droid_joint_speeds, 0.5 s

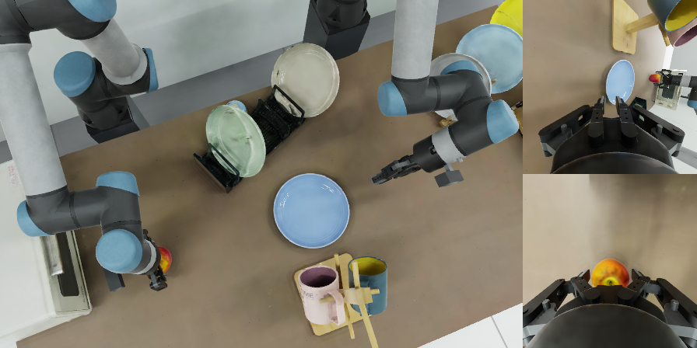R joints -190 -79 110 -120 -90 77, 532 -350 40, 0 0 -100, -100 -5 0, 85. L joints -193 -66 113 -147 -132 -16, 549 236 122, -2 -69 -73, -1 -73 69, 22. Camera 687 -132 1078, -25 10 -96, 36 93 0

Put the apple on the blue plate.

[0.00, 0.01, 0.01, -0.02, 0.00, 0.00, 0.00, 0.00, 0.00, 0.00, 0.00, 0.00, 0.00, 0.74]
